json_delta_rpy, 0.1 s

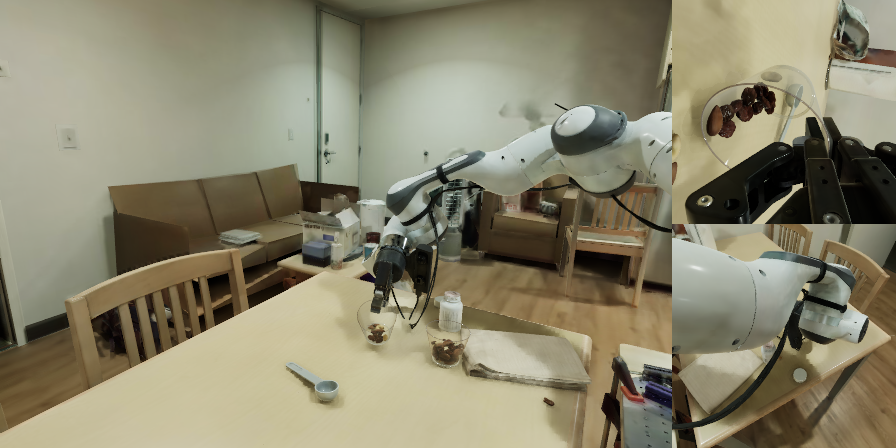R 594 29 88, -23 91 -33, -16 30 94, 7. Camera 226 758 471, 53 -81 -24, -84 -55 0

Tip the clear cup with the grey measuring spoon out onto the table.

{"arm": {"grip": 0.07}}
